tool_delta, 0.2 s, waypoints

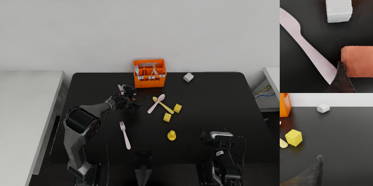R 357 762 270, 9 39 92, 100 -4 -8, 100. L -56 854 471, 19 88 43, 91 1 -41, 43. Camera 880, 0 84 54, 100 0 0

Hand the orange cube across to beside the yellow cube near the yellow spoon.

R506495498503494509500 L500500500500500501457
